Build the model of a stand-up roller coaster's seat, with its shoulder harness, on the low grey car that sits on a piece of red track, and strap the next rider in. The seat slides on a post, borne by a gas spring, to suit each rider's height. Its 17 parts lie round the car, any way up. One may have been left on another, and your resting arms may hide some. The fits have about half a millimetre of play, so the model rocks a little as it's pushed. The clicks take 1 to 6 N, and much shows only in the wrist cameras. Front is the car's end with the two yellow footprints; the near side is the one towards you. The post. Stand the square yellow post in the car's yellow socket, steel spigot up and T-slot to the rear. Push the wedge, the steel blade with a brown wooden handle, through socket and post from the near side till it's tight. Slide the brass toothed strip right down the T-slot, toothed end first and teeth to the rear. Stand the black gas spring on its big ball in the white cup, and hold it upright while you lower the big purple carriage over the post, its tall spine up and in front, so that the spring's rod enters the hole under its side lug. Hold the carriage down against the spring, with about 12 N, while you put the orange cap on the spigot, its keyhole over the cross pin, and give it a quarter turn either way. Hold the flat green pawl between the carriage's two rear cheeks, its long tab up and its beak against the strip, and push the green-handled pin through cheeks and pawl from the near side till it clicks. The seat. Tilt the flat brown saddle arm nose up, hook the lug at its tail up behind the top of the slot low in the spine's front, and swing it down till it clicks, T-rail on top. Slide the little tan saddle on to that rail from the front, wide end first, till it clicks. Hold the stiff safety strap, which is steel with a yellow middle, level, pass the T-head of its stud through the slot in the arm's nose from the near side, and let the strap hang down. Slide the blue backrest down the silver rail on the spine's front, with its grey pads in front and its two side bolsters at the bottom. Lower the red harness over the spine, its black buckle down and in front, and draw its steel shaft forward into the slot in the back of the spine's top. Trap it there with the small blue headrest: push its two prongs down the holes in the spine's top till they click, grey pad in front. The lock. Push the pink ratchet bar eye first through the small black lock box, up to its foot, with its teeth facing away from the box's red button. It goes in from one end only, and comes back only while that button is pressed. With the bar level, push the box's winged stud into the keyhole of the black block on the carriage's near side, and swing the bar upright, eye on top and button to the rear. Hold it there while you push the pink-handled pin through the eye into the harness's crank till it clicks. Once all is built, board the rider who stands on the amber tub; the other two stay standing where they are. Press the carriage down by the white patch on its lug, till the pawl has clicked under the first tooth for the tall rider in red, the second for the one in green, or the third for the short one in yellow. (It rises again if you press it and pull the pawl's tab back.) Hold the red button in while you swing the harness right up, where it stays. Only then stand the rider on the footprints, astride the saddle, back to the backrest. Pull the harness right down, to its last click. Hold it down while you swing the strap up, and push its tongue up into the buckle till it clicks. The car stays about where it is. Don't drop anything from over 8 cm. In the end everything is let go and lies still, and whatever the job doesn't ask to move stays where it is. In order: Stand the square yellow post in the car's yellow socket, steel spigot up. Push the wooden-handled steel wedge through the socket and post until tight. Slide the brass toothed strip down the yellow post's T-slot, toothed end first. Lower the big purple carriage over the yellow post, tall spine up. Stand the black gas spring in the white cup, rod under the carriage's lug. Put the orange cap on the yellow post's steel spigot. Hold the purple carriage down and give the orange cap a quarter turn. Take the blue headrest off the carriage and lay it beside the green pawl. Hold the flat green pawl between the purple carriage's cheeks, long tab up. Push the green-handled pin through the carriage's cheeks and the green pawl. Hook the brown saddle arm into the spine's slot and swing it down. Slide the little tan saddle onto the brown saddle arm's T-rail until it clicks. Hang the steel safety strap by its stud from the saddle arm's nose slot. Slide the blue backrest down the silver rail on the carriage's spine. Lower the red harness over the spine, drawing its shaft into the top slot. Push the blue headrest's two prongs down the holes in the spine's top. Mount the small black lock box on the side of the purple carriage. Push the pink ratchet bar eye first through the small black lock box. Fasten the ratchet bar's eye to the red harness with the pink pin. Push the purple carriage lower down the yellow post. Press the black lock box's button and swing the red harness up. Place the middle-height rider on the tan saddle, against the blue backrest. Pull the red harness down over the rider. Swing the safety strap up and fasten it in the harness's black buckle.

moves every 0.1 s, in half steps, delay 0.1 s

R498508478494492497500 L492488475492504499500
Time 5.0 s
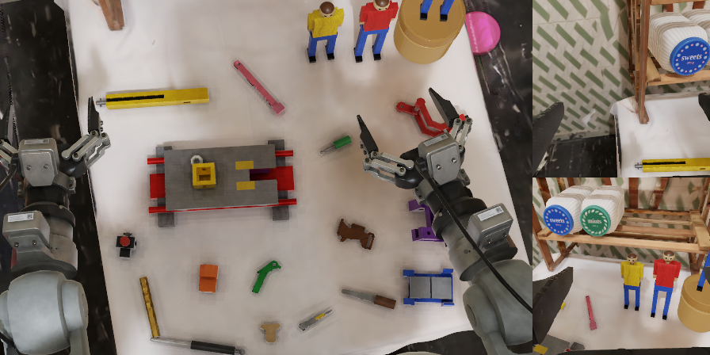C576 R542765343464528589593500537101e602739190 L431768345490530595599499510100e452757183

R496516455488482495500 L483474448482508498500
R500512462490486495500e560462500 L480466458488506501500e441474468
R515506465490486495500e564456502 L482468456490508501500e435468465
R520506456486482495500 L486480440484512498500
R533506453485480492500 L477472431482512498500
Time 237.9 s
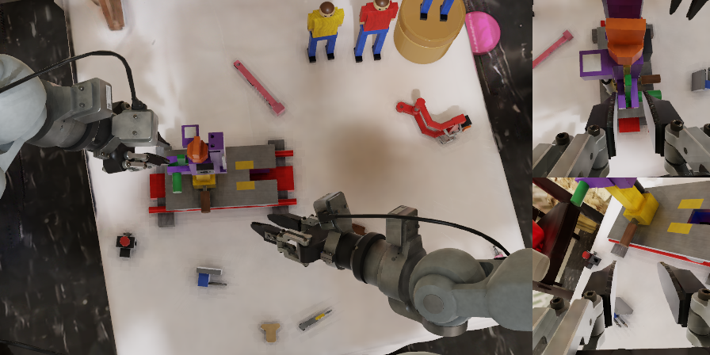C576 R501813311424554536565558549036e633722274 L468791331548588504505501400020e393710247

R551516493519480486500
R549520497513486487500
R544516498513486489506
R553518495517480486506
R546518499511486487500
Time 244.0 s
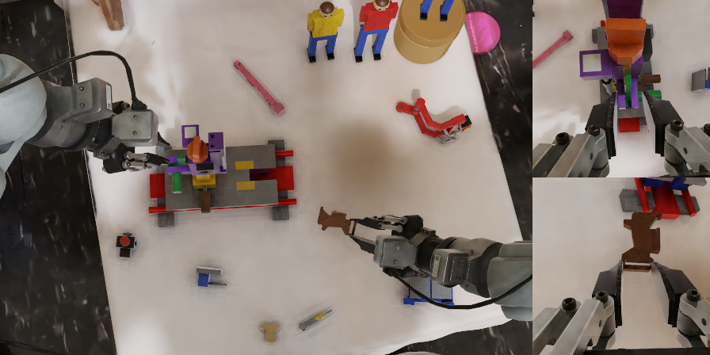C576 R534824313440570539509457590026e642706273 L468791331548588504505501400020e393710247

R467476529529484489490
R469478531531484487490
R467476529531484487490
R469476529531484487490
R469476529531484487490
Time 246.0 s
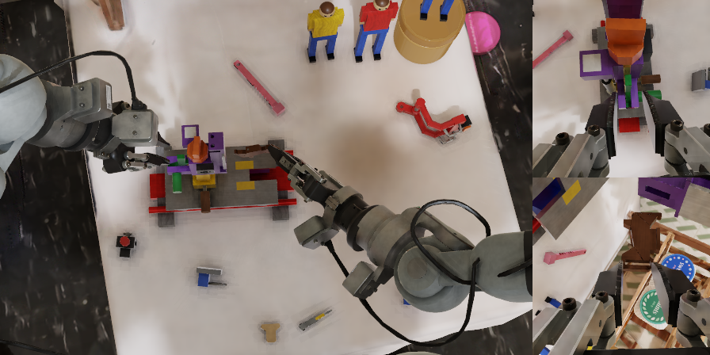C576 R503800335435537567447415496026e629719285 L468791331548588504505501400020e393710247

R502502496
R502502496
R500502496
R500502496
hold
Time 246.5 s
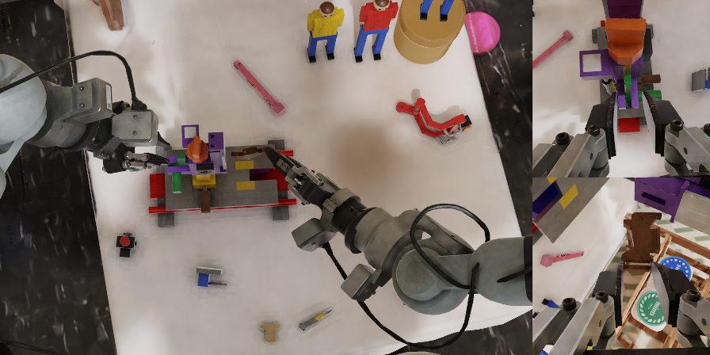C576 R504800335436538567447415497026e629720283 L468791331548588504505501400020e393710247

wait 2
R498504496502500498490
R499508490
R499508490502500500490e505518474
R499508492e505522468
R498506498
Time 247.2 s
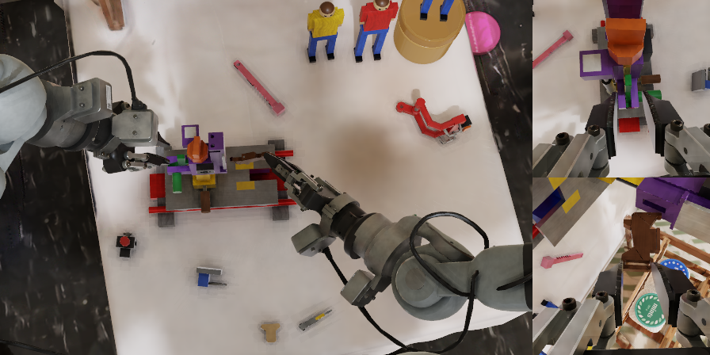C576 R504801333436537567447415495026e629722281 L468791331548588504505501400020e393710247

R496502500
hold
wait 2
R498500502
R496498502
R494498501
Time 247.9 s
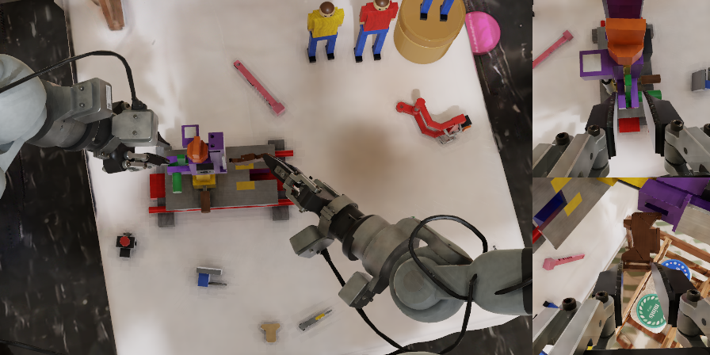C576 R503802333436537567447415496026e629724278 L468791331548588504505501400020e393710247

R494498501e503520470
R494496501e504524462
R498500500
R496498500
R494498497
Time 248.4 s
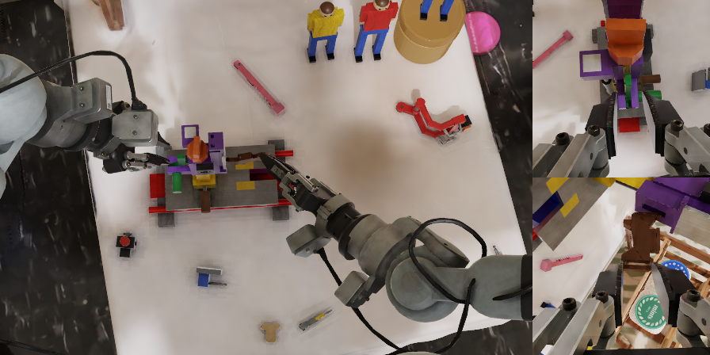C576 R502801333436537567447416496026e630727274 L468791331548588504505501400020e393710247

R496498498e500512480
R496498498e502512478
R496498498
R496498498
R496498498
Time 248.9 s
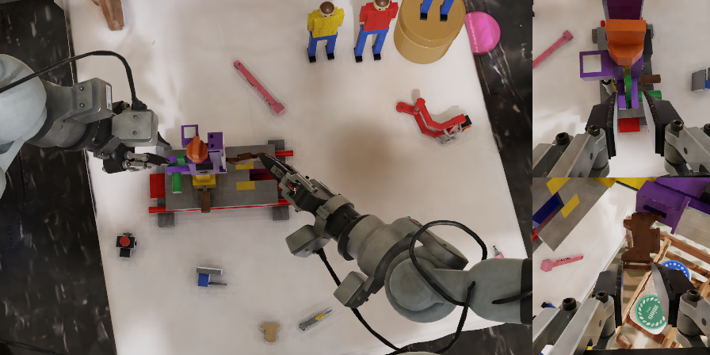C576 R502802333436537567447416496026e630728272 L468791331548588504505501400020e393710247

hold
hold
hold
hold
hold
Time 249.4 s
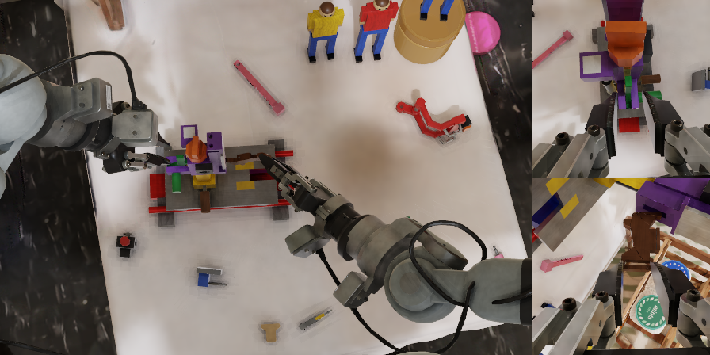C576 R502801333436537567447416496026e630728271 L468791331548588504505501400020e393710247

hold
R500498500
R502498502
hold
R502500500e505510472
Re503514466
R502500498
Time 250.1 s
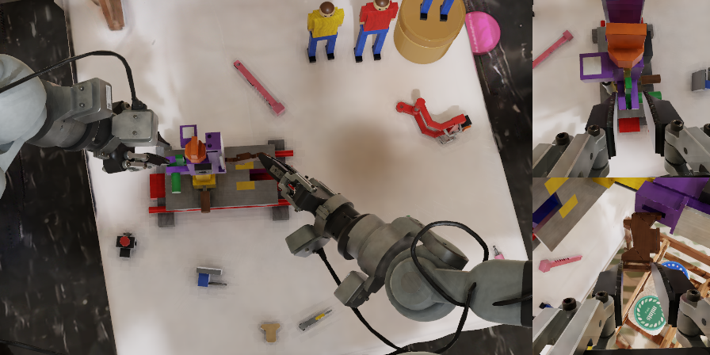C576 R501801332435537567447415495026e630729269 L468791331548588504505501400020e393710247

R502500500
hold
R502504502e501514472
R500504502e499518466
R502504502
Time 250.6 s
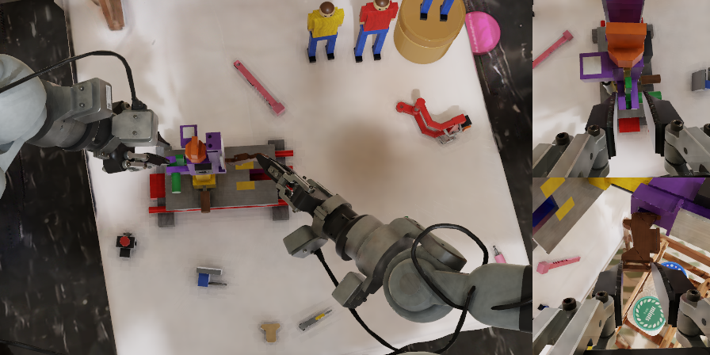C576 R500801332435537567447415496026e630731266 L468791331548588504505501400020e393710247

R506504503
R506504503
R506504503
R504504502
R504502500
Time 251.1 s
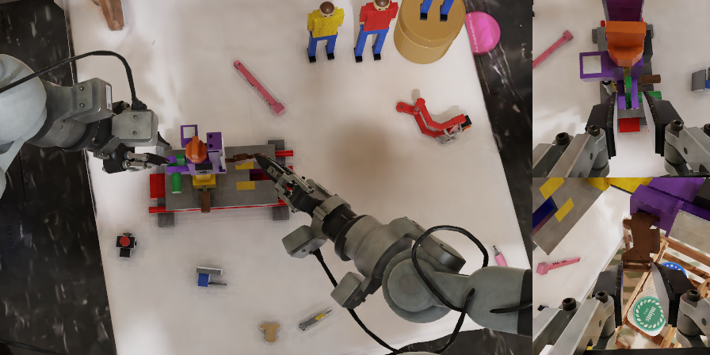C576 R500801332435537567447415495026e630732264 L468791331548588504505501400020e393710247

hold
hold
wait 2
R496502500
R492502499
R490500499
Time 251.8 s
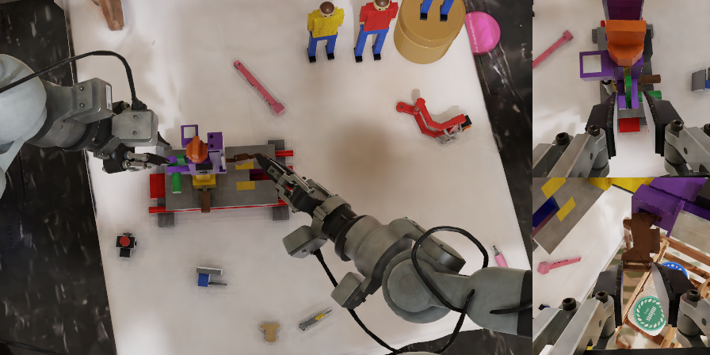C576 R500801332436537567447415496026e630733263 L468791331548588504505501400020e393710247

R494498501e496512481
R496494502e498512476
R502496502
R502494502502500502490
R500496502502500504490
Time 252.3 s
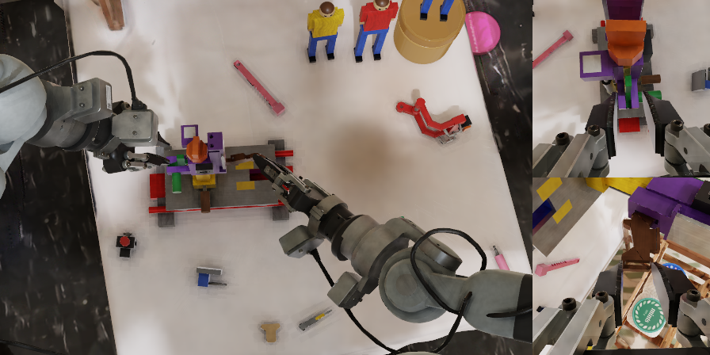C576 R499800332435536567447415495026e629735260 L468791331548588504505501400020e393710247

R500502500499500510490
R502506500499500514490e497512470
R502510502498500516490e495516465
R502510502498502516490
R502510500499500514490
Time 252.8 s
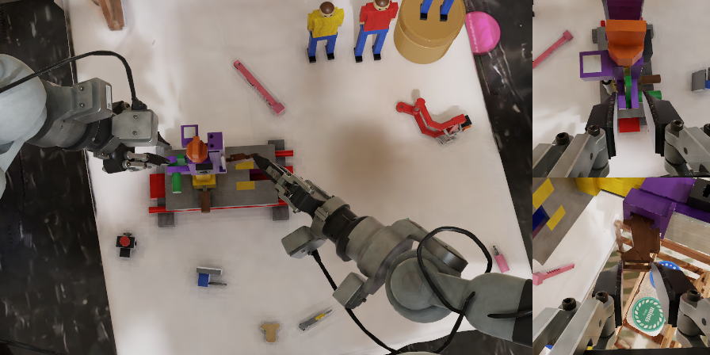C576 R499801332431529567457410496026e628737256 L468791331548588504505501400020e393710247

R502510500499500514490
R502510500498500516490
R502512500498500516490
R502512500499500514490
R502512500499500514490
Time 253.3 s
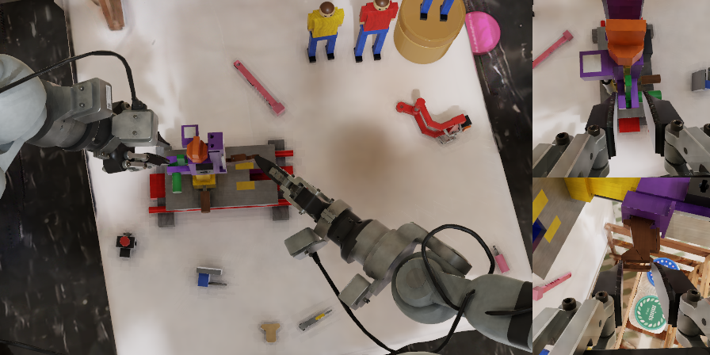C576 R499803332428520566470405496026e626739253 L468791331548588504505501400020e393710247

R500510500498500516490
R502512500498500516490
R502508500499502508490
R502506500
hold
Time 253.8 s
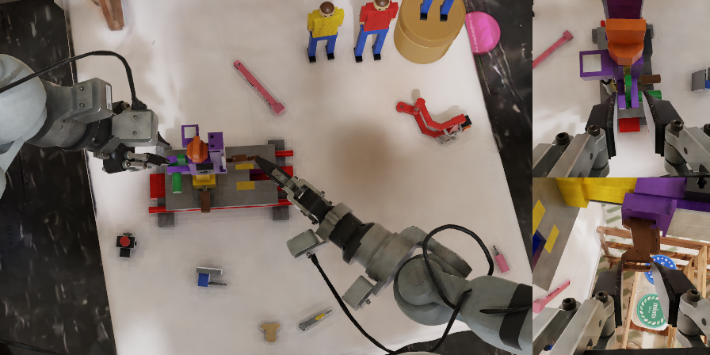C576 R499805332426514566479402497026e624742251 L468791331548588504505501400020e393710247

hold
R500506500500500504490
R500510500499500510490
R502514498497500512490
R504516498497500512490
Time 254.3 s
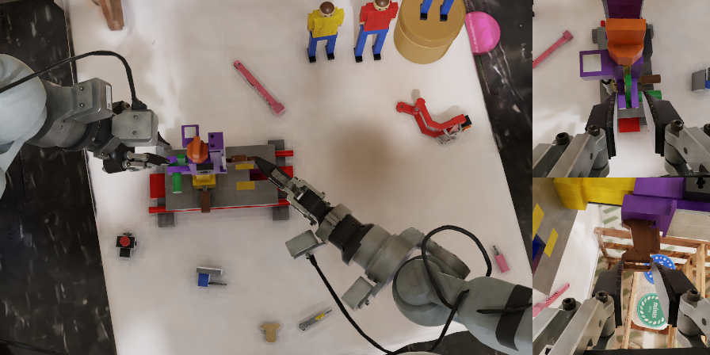C576 R499805332425510566485401498026e622743251 L468791331548588504505501400020e393710247

R504516498499500512490
R502518498499500510490
R502516498
R504512498
R502510498
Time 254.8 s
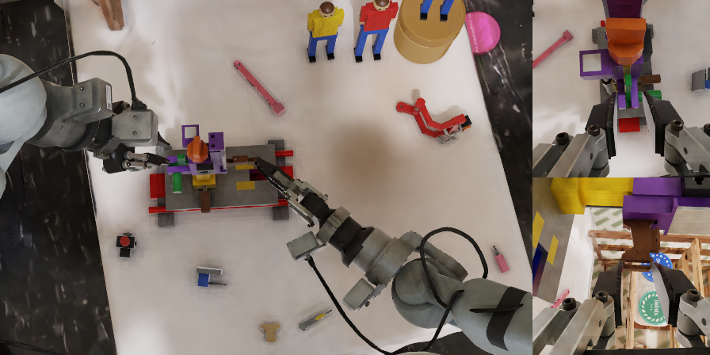C576 R499806332425504566493400497026e620746250 L468791331548588504505501400020e393710247

R502510498
R502510498
R502510498
R502510498
R502508498
R502508498
R502508498
R502508498
R502508498
R502508498
R502508498
R502508498
R502508498
R500504500
R500500502502500500490
R500500500502500500514
R500502500500500500512
R500502500500500500509
R498494502
R498492502
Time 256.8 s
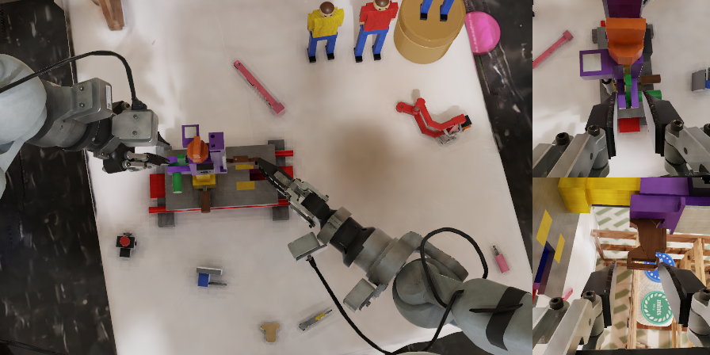C576 R499808332425504566492400498037e620745250 L468791331548588504505501400020e393710247

R498492502
R498494500
R509494489
R520494482
R526498478
R517498488
R513498491
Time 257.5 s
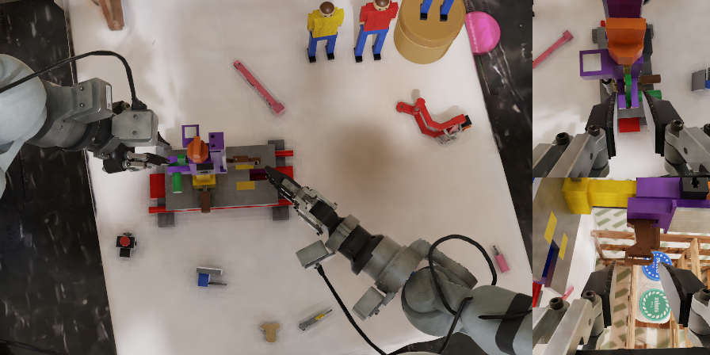C576 R503808329424504565492400497037e622744248 L468791331548588504505501400020e393710247

R513496493
R515498491
R515496493
R513496493
R513496493
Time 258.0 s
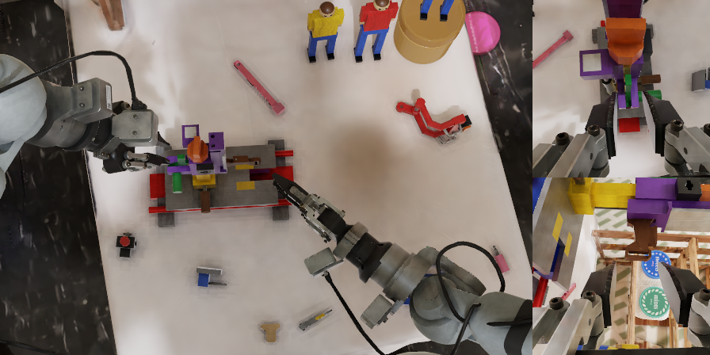C576 R505807326424504565492400497037e624742247 L468791331548588504505501400020e393710247

R508498497
R506498501
R504498502
R504498502
R504498504
R502498504
hold
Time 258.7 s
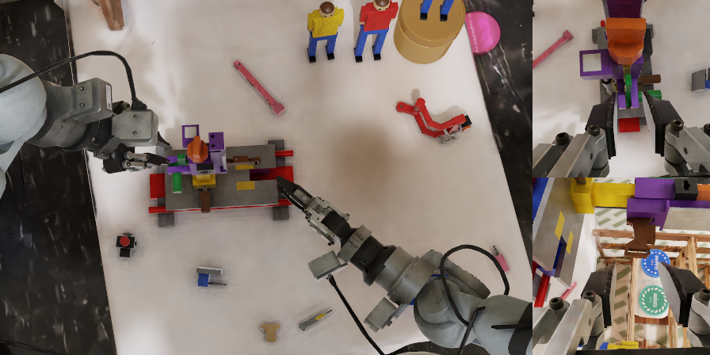C576 R506807326425504566493400497037e626741247 L468791331548588504505501400020e393710247

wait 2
R499506488497496490500
R496514476492492479500
R494516461489488473500
R487516452489486471500
R485512450489486471500
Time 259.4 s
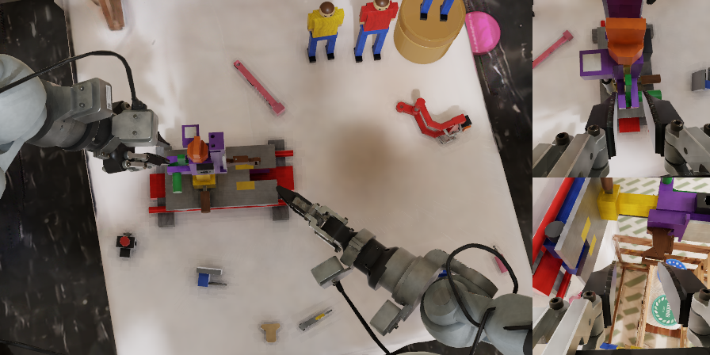C576 R507812320423523560473404503037e630736249 L468791331548588504505501400020e393710247

R485510452489486471500
R484506454489484469500
R482504454489484469500
R480500454489486471500
R481502452489486471500
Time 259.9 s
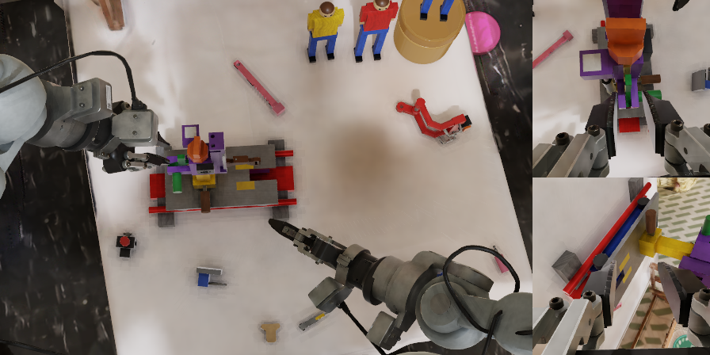C576 R505817309428552547446417509037e634730255 L468791331548588504505501400020e393710247

R481502450489484471500
R481500452489484471500
R480502454489486471495
R478500454489486471495
R483500452489484471500
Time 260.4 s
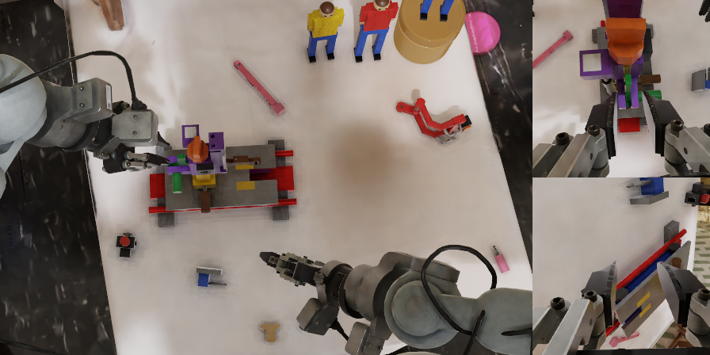C576 R503820297443575532423437510033e630733260 L468791331548588504505501400020e393710247

R482500454491484471500
R484504454491486471500
R484506454489486471500
R490508455489484469500
R492508457489484469500e428546519
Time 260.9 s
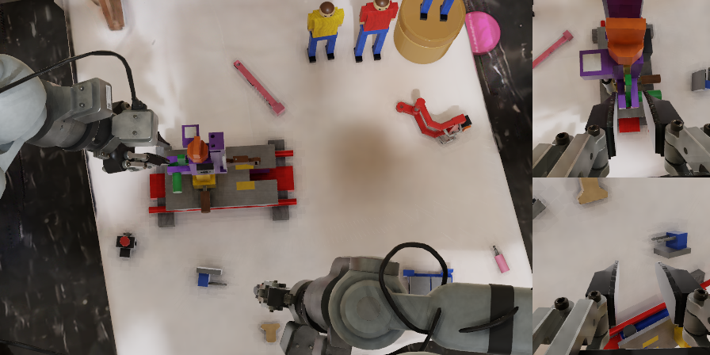C576 R501822285464591517407462504032e617742266 L468791331548588504505501400020e393710247

R496514457489486469500e426542521
R498516462489488471500
R500512478494492481500
R504512484495492485500
R512514481494492481500e464502537
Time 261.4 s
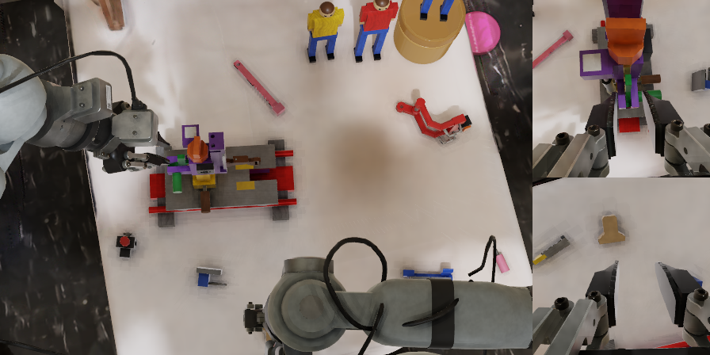C576 R502825276483598507401483498032e603750271 L468791331548588504505501400020e393710247

R504512482496492483500e459498544
R505510492497492486500
R505508492497496492500
R505508494499496492500
R507508493497496490500e477484546
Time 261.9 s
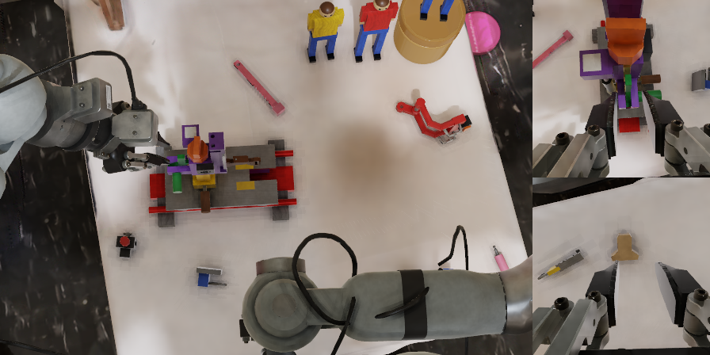C576 R503828272494600502400494494032e596750278 L468791331548588504505501400020e393710247

R505510492497494490500e472476562
R508510501499494490500
R506506499501496492500
Re487484533
Re494486523
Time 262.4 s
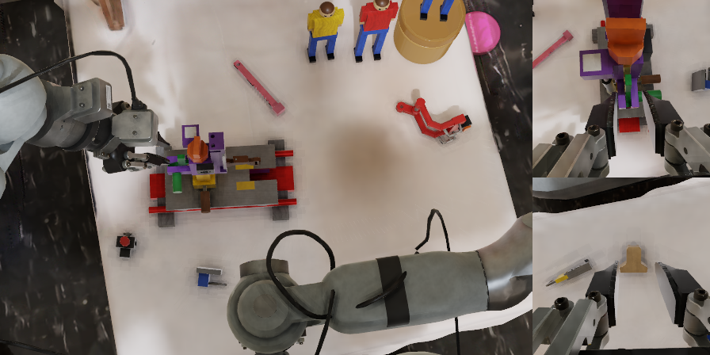C576 R504829270500600500400500491032e591747286 L468791331548588504505501400020e393710247

R500500504
hold
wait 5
R502522500498502502500
R502544496498504502500
R509548495e497492514
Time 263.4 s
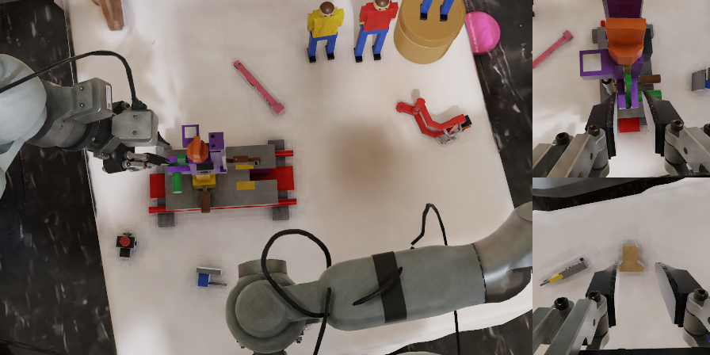C576 R503833271499600500400499492032e590745288 L468791331548588504505501400020e393710247

R507540495e490488523
R504526504
R502520502
R502512498500502500469
R500504498500500500469e495492512
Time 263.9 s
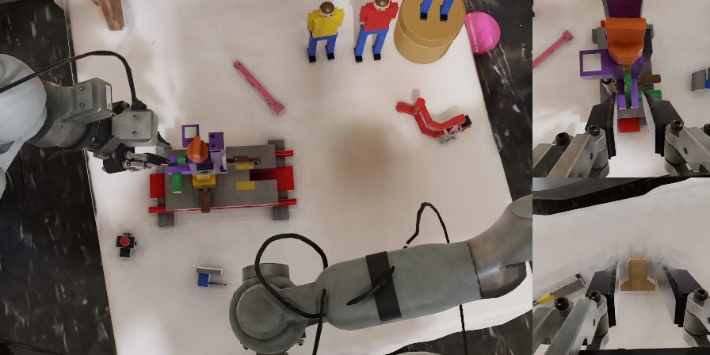C576 R504839271500600500400500493022e589744290 L468791331548588504505501400020e393710247

R500502496498500500479e495492514
R502500498498500500488
R502500500500500500488
R500502500500500500488
R502480500
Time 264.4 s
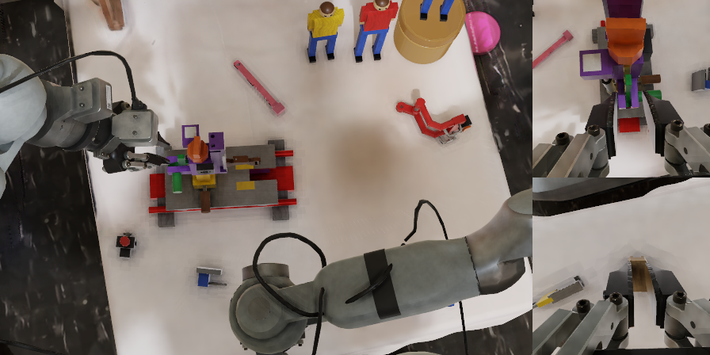C576 R504839270500600500400500493014e589743292 L468791331548588504505501400020e393710247

R502458498
R498446500
R494448503e489466545
R496468502e488470539
R497488508
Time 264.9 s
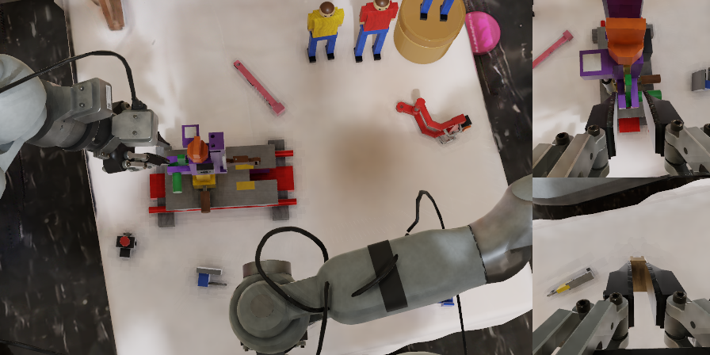C576 R504830270500600499400500493014e589740296 L468791331548588504505501400020e393710247

hold
hold
hold
R499492514500490500490 L486474499
R499484528500480500490 L472448497
R497484532502484500490e488458545 L472446503
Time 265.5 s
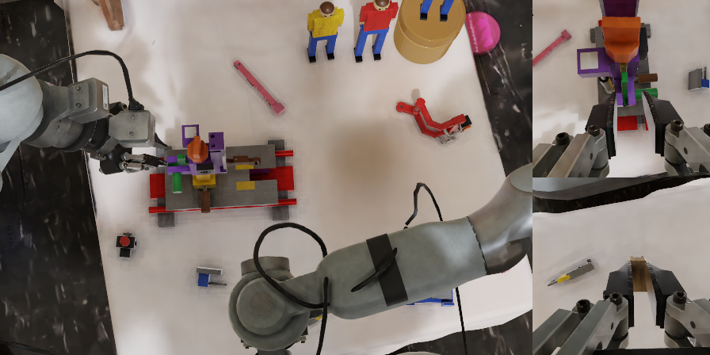C576 R504828272500600499401500486014e588736300 L465786330548588503505501400020e391708246

R500482538502480500490e485446553 L476444504
R503476551502470500490 L472440497
R502480542502476500490 L476448502e483462490
R504478543502474500490e490444541 L490474503e488470497
R503472547500466500490e489430549
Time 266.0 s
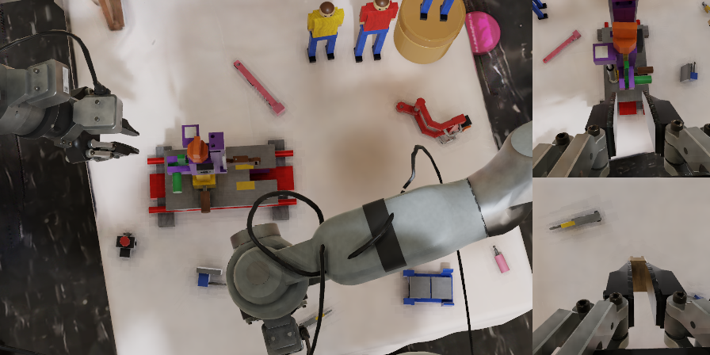C576 R505824280500600498406499466014e586725309 L459775331548588504506502400020e388702244

R503464569502462500490 L502502496
R504464565502464500490
R508466563502464498490
R506466559502464500490e495428534 Le496484502
R506466561502464500490e495422532 Le496482502
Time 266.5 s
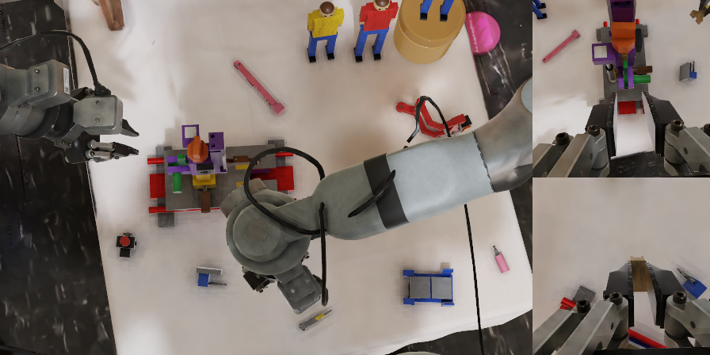C576 R505815294499600499423499436014e586711318 L459775330549587504506501400020e388700244

R510464565502462498490
R508464563502462498490
R506466563502464500490
R506466563502464500490e492418521
R506466563502464500490e453354531
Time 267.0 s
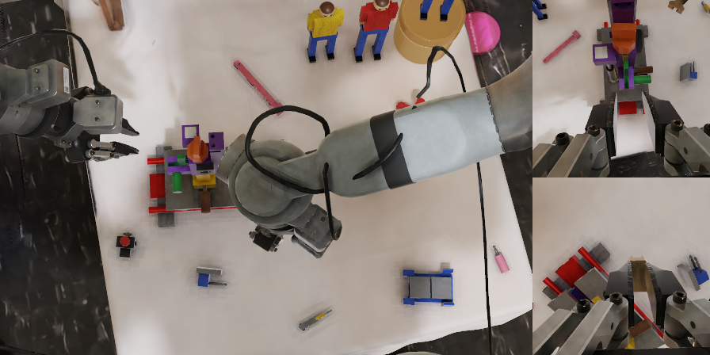C576 R506807308499600498449498414014e583692323 L459775330548588504505501400020e387698245

R507464571504462498490 Le496484502
R514466578506462497490 Le496482502
R513470576504464496490e430370495
R507474567504468496490e439400490
R505482553504480496490
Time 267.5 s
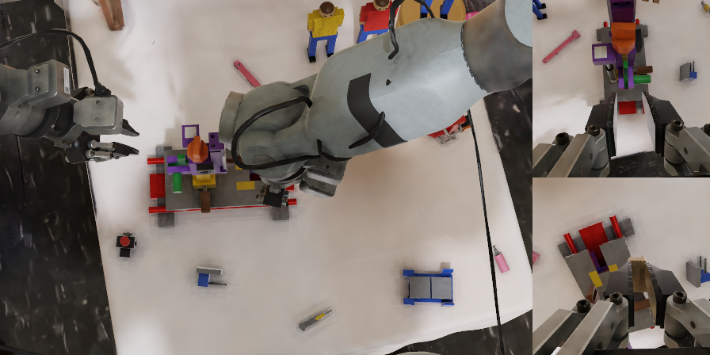C576 R506800322499600499481499402014e570663326 L459775330548588504505501400020e387697245

R500492540502484498490
R493498533500480498490e459468492
R491498533502482500490e447460489
R492496535504486500490
R502498522502492498490 Le498486502
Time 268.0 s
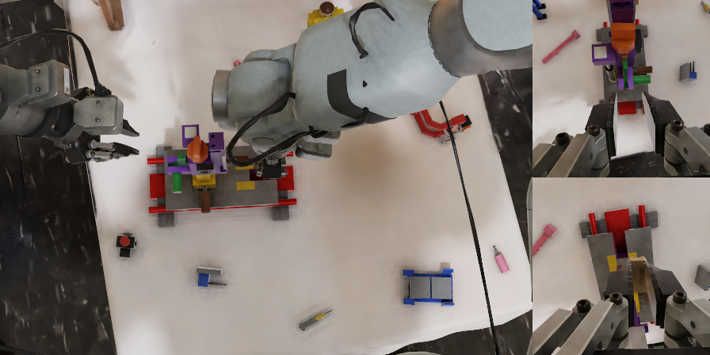C576 R504799330499600500497500400014e560654324 L459775330548588504505501400020e387696245

R495502512500494498490e471486493 Le498484502
R491506507500492500490e465486492
R491508511502490500490
R493508511502490500490
R489508507500492500490
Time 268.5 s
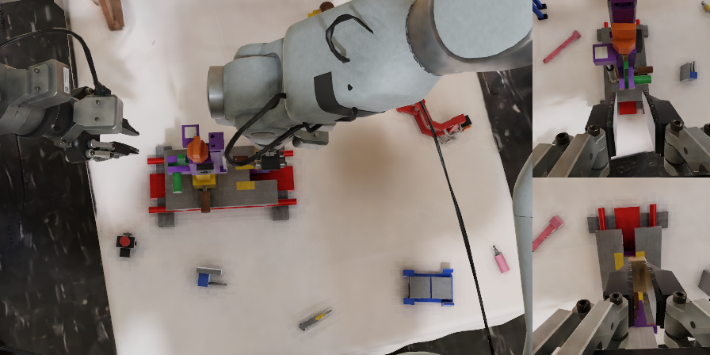C576 R502800332499600500505500400014e555652323 L459775330548588504506501400020e387695245

R494508503
R498504502
hold
hold
hold
L507492491511494495512
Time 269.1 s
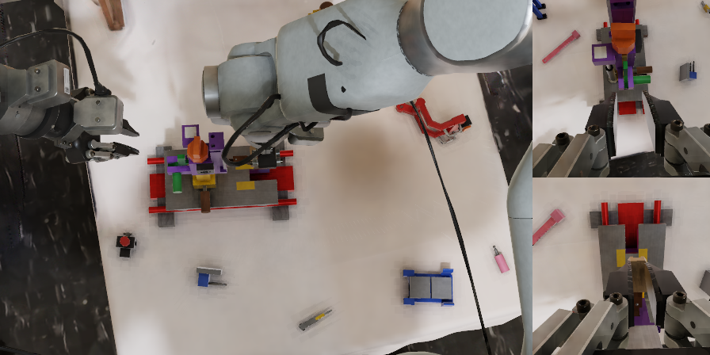C576 R502801332500600500506500400014e553653323 L459775330548588504505501400020e386694242

L516486481519488492512
L526496460523486490523
L539506452527486489517
L544516444527486487524
L544518444528486485517
